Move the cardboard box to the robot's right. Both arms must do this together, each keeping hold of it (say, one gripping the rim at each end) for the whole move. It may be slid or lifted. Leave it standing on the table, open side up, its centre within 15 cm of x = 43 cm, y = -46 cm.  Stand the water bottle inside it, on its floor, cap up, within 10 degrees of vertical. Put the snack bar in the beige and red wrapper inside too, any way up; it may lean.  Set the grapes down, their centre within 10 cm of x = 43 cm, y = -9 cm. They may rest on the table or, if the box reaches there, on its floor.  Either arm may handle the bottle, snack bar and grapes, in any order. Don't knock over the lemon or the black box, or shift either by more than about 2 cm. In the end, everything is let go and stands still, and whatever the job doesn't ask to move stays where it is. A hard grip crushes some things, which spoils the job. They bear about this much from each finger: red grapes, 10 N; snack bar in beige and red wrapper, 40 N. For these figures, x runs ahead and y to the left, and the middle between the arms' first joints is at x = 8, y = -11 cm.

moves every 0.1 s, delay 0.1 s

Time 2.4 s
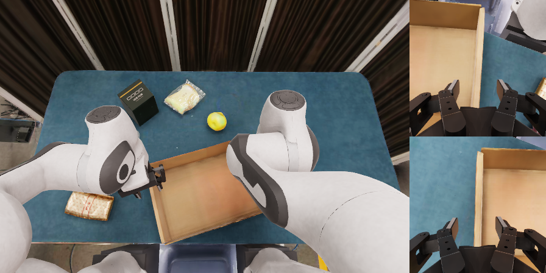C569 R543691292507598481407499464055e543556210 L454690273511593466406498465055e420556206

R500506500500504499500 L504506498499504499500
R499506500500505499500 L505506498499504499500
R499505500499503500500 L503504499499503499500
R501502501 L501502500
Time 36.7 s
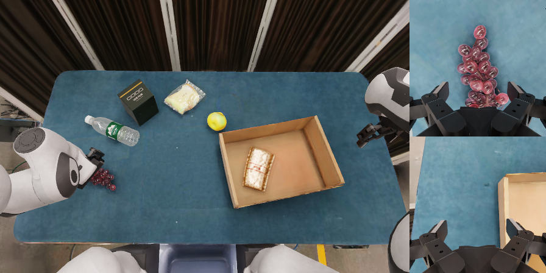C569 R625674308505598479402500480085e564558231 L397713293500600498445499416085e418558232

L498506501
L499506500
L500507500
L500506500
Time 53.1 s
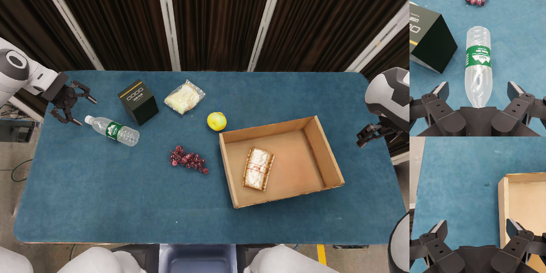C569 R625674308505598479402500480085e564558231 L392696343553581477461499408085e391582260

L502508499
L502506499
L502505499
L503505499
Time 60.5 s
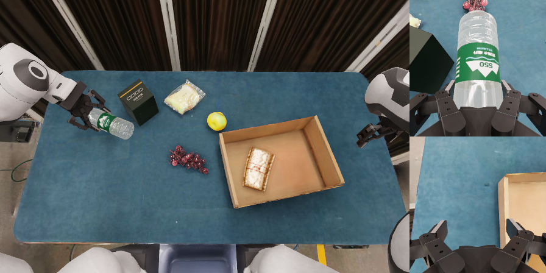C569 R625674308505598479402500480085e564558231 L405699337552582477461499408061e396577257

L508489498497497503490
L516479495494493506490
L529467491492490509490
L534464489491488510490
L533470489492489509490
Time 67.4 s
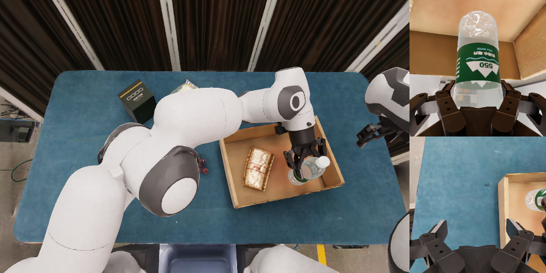C569 R625674308505598479402500480085e564558231 L582692289531557424592501538061e470610275

L501509500
L501509500
L501505500
hold
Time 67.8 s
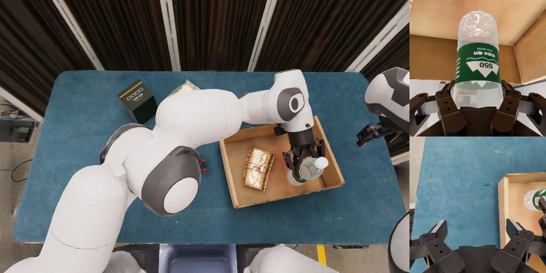C569 R625674308505598479402500480085e564558231 L582694289531557424592501539061e470611275

hold
hold
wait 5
L500500500500500500524
L500500500500500500524
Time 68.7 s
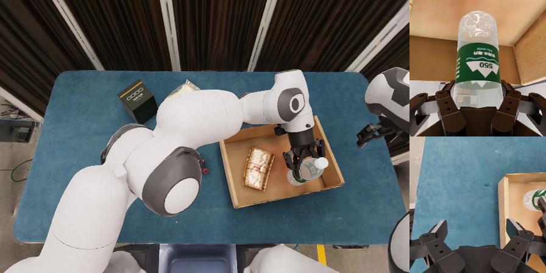C569 R625674308505598479402500480085e564558231 L582694289531557424592501538061e471611275

L500500500500500500524
L500501500500500500519
L499503499500500500510
L500503500
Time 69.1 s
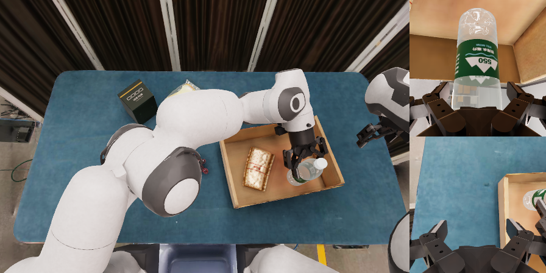C569 R625674308505598479402500480085e564558231 L582694289531557424592501538084e471611275

hold
hold
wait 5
L497496505
L495492511
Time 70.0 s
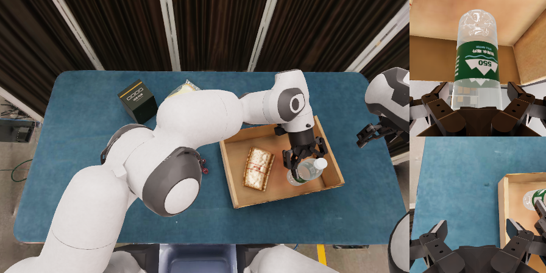C569 R625674308505598479402500480085e564558231 L582694289531557424592500538085e470611275

L492486518
L491483520
L490477524
L489472528
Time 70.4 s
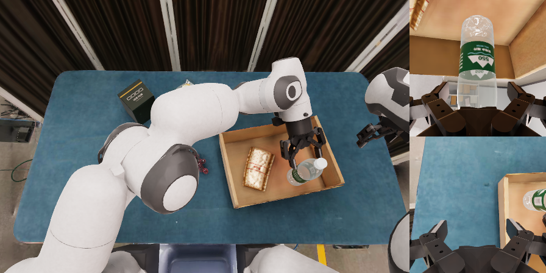C569 R625674308505598479402500480085e564558231 L579689295531557424592500538085e469611276

L489467527
L490464523
L496480511
L499495503
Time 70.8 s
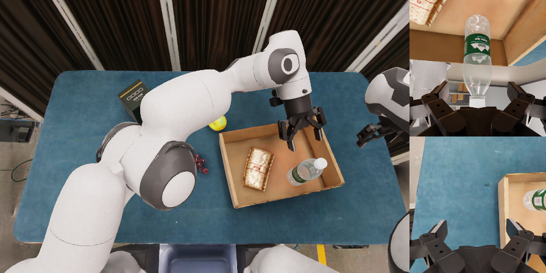C569 R625674308505598479402500480085e564558231 L575674307531557424592500538085e468612277

L502506497
L501503499
L500498501
L499498501
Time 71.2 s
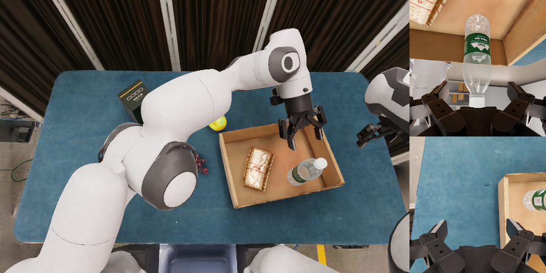C569 R625674308505598479402500480085e564558231 L575675307531557424592500538085e469613277

hold
hold
hold
hold
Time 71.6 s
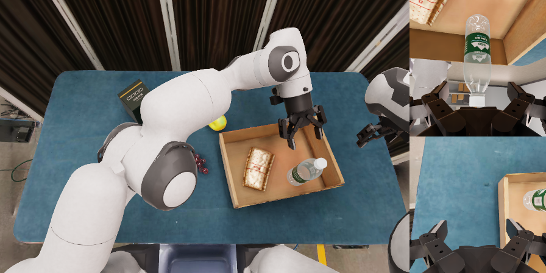C569 R625674308505598479402500480085e564558231 L575674307531557424592500538085e468613277

hold
hold
hold
hold
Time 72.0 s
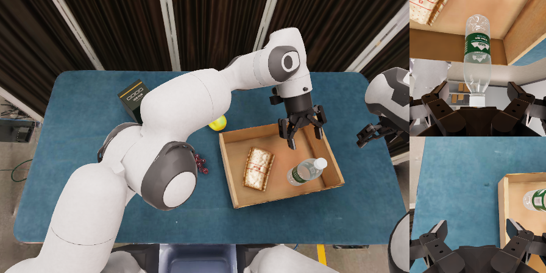C569 R625674308505598479402500480085e564558231 L575674307531557424592500538085e468613277

hold
hold
hold
hold
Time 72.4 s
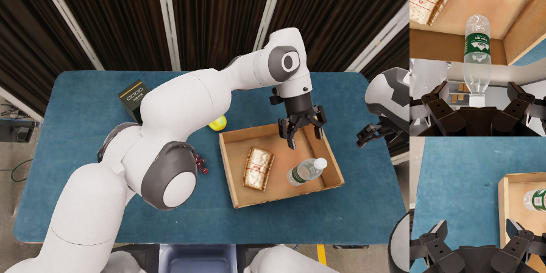C569 R625674308505598479402500480085e564558231 L575675307531557424592500538085e468613277

done
